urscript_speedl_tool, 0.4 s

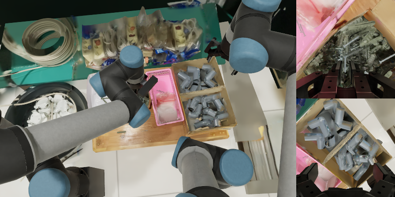R 248 627 370, 0 100 -1, 82 -1 -57, 85. L -62 843 367, -1 100 0, -63 -1 -78, 13. Camera 933, -1 93 37, 100 1 0

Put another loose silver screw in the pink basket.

speedl(in_tool([0.000, 0.000, 0.000, 0.00, 0.00, 0.00]), a=5) # right
rq_move(0) # right
speedl(in_tool([0.001, 0.003, -0.001, 0.00, 0.00, -0.03]), a=5) # left
rq_move(254) # left
